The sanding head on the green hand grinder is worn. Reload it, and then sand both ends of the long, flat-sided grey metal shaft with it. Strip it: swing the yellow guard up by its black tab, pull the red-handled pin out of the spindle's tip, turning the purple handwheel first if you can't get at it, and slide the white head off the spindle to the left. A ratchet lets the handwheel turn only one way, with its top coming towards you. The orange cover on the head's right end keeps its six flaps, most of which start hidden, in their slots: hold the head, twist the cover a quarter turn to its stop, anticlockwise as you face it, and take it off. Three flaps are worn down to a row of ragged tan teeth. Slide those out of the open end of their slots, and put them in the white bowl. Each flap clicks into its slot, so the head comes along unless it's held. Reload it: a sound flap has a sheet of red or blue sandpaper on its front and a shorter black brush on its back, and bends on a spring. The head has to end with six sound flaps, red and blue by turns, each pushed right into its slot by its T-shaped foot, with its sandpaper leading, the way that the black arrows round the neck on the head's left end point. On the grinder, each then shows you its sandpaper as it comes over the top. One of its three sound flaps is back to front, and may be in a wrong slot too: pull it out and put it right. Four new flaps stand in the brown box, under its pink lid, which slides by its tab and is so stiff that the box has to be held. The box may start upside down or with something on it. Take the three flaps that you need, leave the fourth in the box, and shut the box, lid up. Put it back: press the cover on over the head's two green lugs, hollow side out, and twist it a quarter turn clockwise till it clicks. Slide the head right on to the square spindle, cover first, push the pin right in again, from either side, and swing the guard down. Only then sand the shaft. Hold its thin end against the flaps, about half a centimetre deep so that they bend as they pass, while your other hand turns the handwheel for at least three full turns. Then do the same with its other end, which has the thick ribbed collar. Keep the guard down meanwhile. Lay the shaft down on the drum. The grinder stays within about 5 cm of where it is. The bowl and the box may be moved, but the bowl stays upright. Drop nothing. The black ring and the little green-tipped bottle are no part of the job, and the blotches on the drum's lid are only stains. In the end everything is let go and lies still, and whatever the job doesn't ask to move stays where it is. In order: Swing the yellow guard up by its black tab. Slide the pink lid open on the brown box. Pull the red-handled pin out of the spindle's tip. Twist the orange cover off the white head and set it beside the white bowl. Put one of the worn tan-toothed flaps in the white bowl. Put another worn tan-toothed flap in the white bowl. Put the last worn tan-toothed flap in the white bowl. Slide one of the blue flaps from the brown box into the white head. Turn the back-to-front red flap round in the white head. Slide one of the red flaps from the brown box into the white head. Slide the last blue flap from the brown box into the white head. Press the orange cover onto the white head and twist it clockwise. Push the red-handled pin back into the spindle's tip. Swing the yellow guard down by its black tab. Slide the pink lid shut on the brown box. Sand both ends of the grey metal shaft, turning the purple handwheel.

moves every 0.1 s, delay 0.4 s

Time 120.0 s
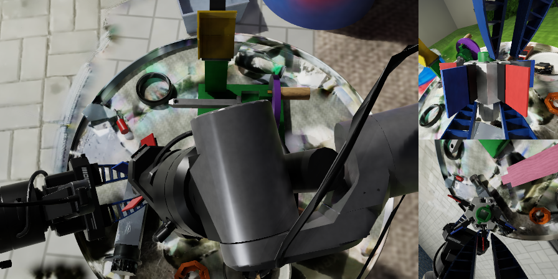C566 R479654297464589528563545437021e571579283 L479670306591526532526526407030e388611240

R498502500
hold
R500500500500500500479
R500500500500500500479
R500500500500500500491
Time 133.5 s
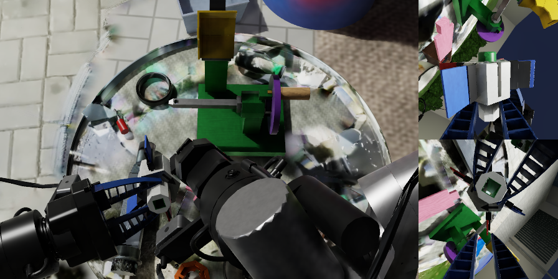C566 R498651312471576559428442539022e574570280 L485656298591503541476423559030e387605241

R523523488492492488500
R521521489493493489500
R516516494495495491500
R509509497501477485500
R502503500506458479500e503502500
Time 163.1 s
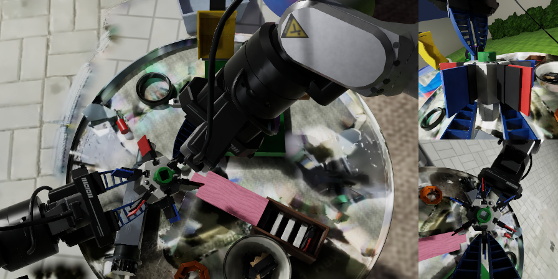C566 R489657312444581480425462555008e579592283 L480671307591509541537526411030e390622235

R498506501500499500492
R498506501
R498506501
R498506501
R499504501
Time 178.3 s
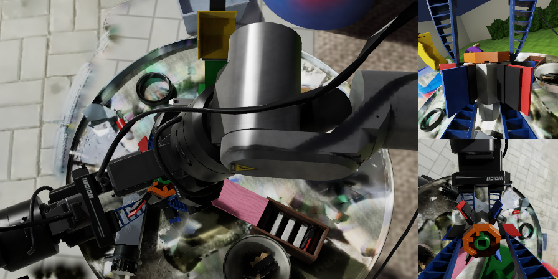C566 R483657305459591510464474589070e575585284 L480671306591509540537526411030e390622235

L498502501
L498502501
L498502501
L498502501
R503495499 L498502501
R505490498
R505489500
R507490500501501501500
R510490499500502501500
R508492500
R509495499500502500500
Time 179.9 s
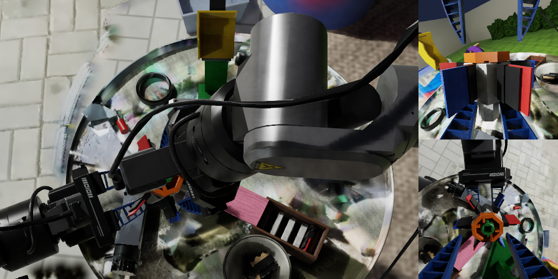C566 R489652303460591510467476591071e580582282 L480671307591509541537526411030e390622235

R511505498499503500500 L499495501499500502490
R512506497499504501500 L498489503498500503490
R511506498499504500500 L500486503
R511506498499504500500 L500486504500501503490
R512506498499504501500e512508496 L499487505498501505490
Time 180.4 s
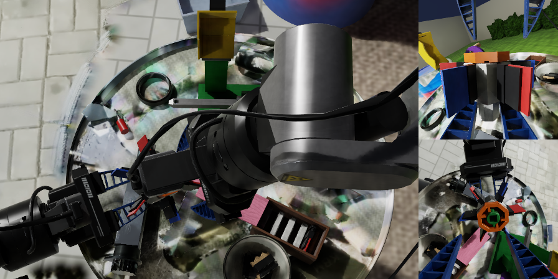C566 R494653302460591511473477593071e585582281 L480671307591510541537526411030e390621235

R511506498499504501500e511508497 L500488505499502504490
R510505498499504500500 L499489504499502504490
R511505498499504500500 L498488506498501505490
R510505498499503500500 L499489505499501505490
R511506498499504501500 L498491506499502506490
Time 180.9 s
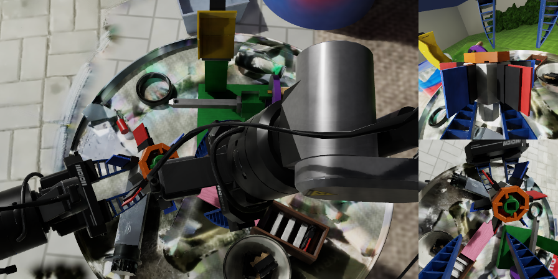C566 R499656300460591512480479596071e590584279 L478666309590517540535525410030e388613236

R512506498499505501500 L496491508497502508490
R511506498499503500500 L497491508498502506490
R511506498499503500500 L498493508499502507490
R512506497499505501500 L495496510497502510490
R511506497499504501500 L496494511498502508490
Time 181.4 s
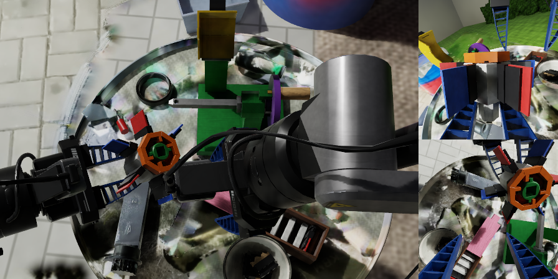C566 R504658299460591512487481597071e594585277 L476662312589528537531525408030e387604239

R511506497499503500500 L495496512499502508490
R512506498499504500500 L494499512497502510490
R510505498499504500500 L495497511498502509490
R511506498499504500500 L496496512498502509490
R512507497499504501500 L494499513497502510490
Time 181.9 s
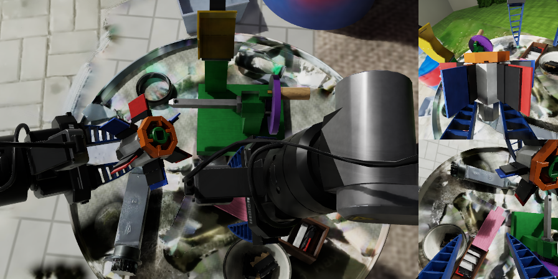C566 R509661297460591513493483598071e599586275 L474660316585542532524523406030e388595244

R511506497499504501500 L496497512499502508490
R511506497499504500500 L496498511498502508490
R512506497499504500500 L494499512497502510490
R510505498499503500500e509507493 L495497512498501508490
R510506498499504501500e510507493 L496497512498501508490
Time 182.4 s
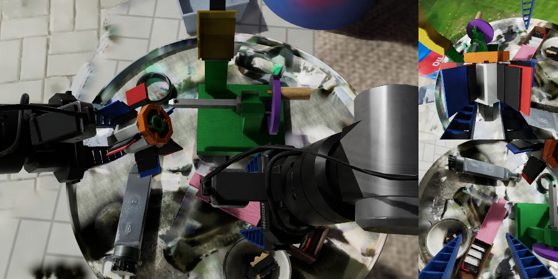C566 R514664296460591514501485599071e603587272 L471660321577558526518520404030e391590249

R511506497499505501500 L494500513497502510490
R511505497499504500500 L496497512498502508490
R511505497499503500500 L496497512498502508490
R512506497499504501500 L494499513497502510490
R510506497499504501500 L496498512498501508490
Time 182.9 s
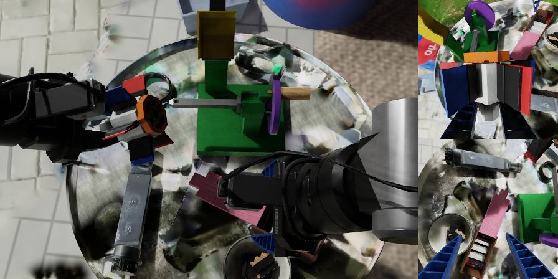C566 R518667295461591515508487599071e607589269 L467660326567571520512516402030e395588256

R511506497499504500500 L496498512498501509490
R512507497499504500500 L494500513497502511490
R510506497499504500500 L497498512498502508490
R511506497499504500500 L496500512498501507490
R512506497499504501500 L494503512497501509490
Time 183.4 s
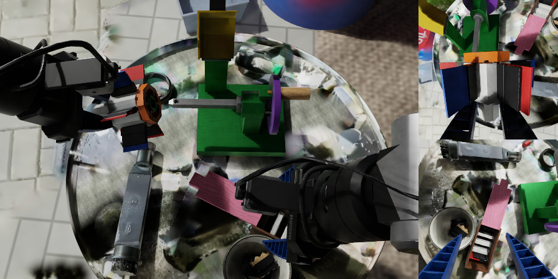C566 R523669293461591516514489598071e611589265 L464661331555582514507512401030e401586263

R511506497499504501500 L496502511497501508490
R511506497499504500500 L497503510498501507490
R512506496498504500500 L495507510498501508490
R510505497499503500500 L497506508498501506490
R511506497499504500500 L498507507499501504490
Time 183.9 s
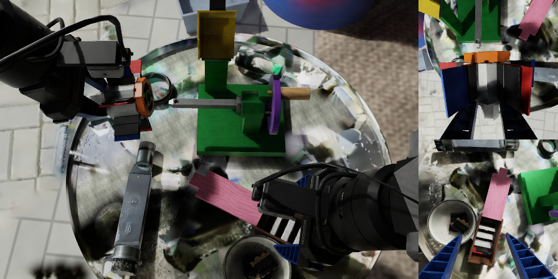C566 R528672292461591517521491597071e615589262 L461662336541591507502506400030e409585272

R512507496499505501500 L497510507499501505490
R511506496499504500500 L498510505498501504490
R510505496498503500500 L499509504499501503490
R511505497499504500500 L498511504499500503490
R511506498499504500500 L498512503
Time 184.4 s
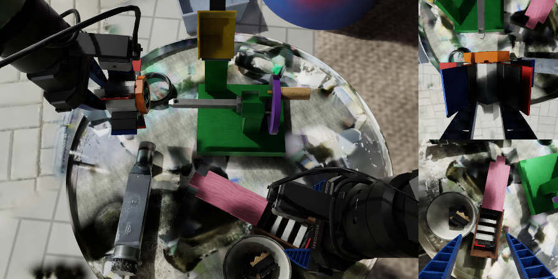C566 R533675291462591517528493596071e618589258 L459666340531595502500503400030e417587277

R510506496499503501500 L499511503499500502490
R510505497499504501500e506503490 L500510503
R510505497499503500500 L501509502500500502490
R507503498499502500500 L500508502500500502490
R507503499500502500500 L503505502
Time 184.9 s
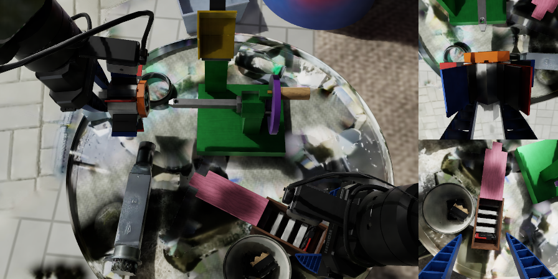C566 R538677289463591518534496594071e620589254 L458671342526597500498500400030e422589281

R507503499500503500500 L504503501500500501490
R506503498 L505502501
R505503498499502500500 L505502501e508497503
R506503498 L506501502e508497503
R506502499500502500500 L504500502500500501490
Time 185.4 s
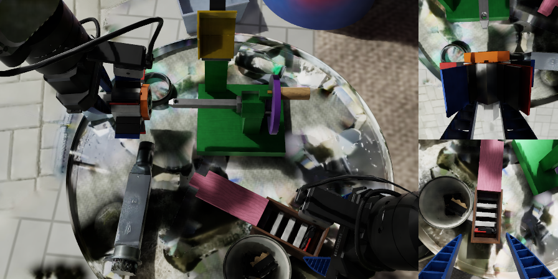C566 R541679288463591518539497592071e623590251 L459674343524597499498499400030e425591282

R505502499 L504500502
R504502498500501500500 L502499501
R505502498499502500500
R505502499
R505503499500502500500
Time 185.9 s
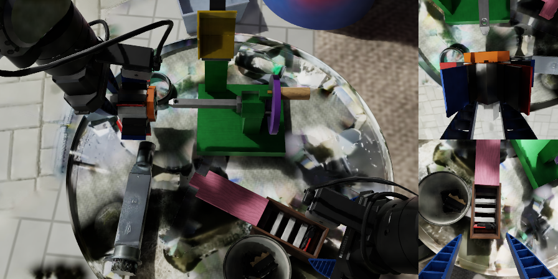C566 R544681288464591519542498591071e624590249 L461676343523597498498499400030e427591283

R506503499
R506503498499502501500
R505502498
R505502500
R503501500
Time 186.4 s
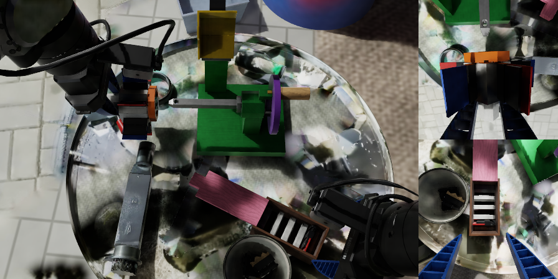C566 R545682287464591519544499590071e624589248 L461675343523597499498499400030e427591283

R502501500
R502500500
hold
hold
hold
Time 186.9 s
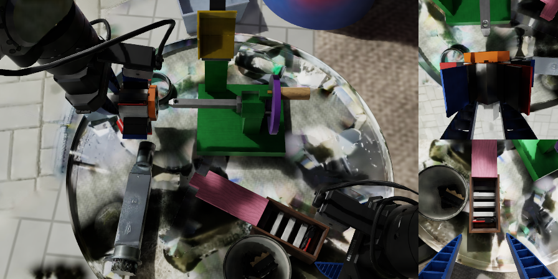C566 R547682287463591519545500589071e625589246 L461675343523597499498499400030e427591283

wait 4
L502500500
L505500500
L507500500
L508501499
L507501500
L506500500
L504500500
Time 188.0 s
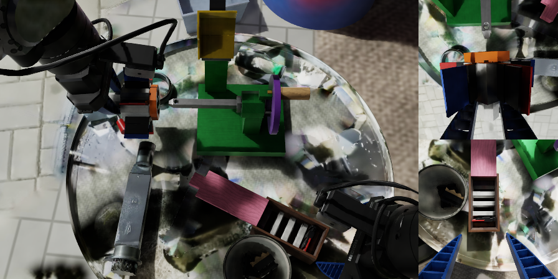C566 R547682287463591519546500589071e625589246 L462675343523597499499499400030e428591283

L503500500
L504501500
L505501500
L504500500
L503500500
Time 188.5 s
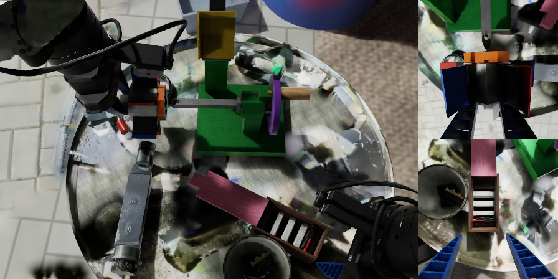C566 R547682287463591519546500589071e625589246 L465675343523597499499499400030e429591284

L504500500
L505501500
L504500500
L503500500
L504500500
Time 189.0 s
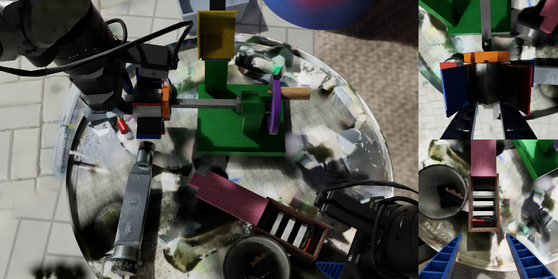C566 R547682287463591519546500589071e625589246 L467675343523597499499499400030e430591284

L506501500
L504501500
hold
hold
hold
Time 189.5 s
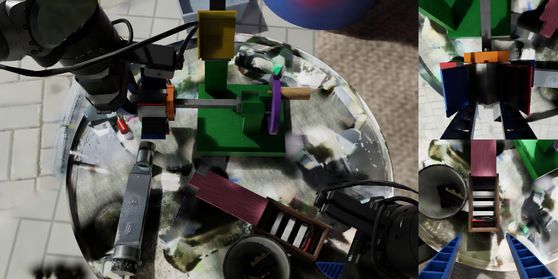C566 R547682287463591519546500589071e625589246 L469675343523597499499499400030e431590285

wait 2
L506500500
L512500500
L515500499
L511500500
L512500500
L514500500
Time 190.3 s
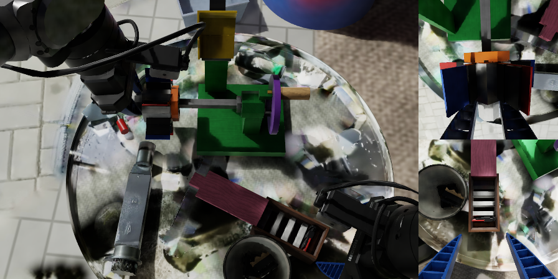C566 R547682287463591519546500589071e625589246 L472675343523597499498499400030e432591285

L515500499
L513500500
L512500500
L512500499
L512500499
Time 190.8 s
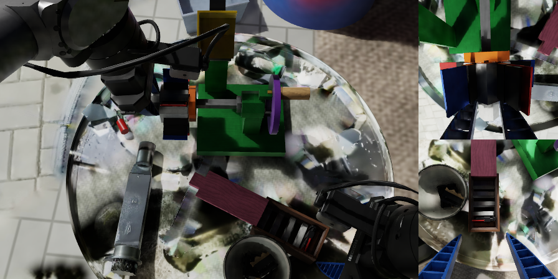C566 R547682287463591519546500589071e625589246 L479675343523597499498499400030e436591286

L511500500
L510500500
L509500499
L508500499
L507500499
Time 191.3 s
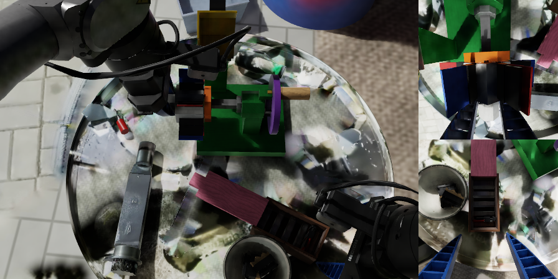C566 R547682287463591519546500589071e625589246 L485675343523597499498499400030e440591287

L507500500
L507500500
L506500499
L506500499
L506500499
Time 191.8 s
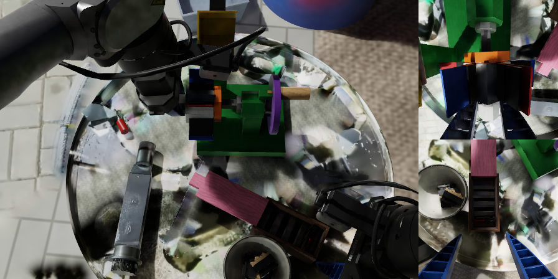C566 R547682287463591519546500589071e625589246 L489675342523597499498499400030e443591288

L506500499
L504500500
L504500500
L505500499
L506500499
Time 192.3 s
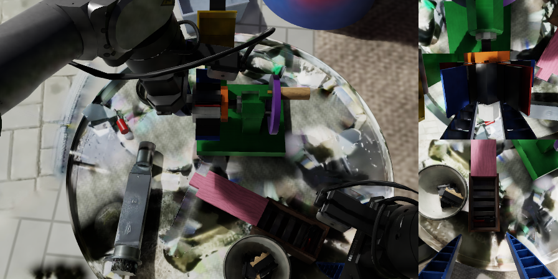C566 R547682287463591519546500589071e625589246 L491675342523597499498499400030e445591288

L504500499
L504500499
L505500499
L506500499
L504500500
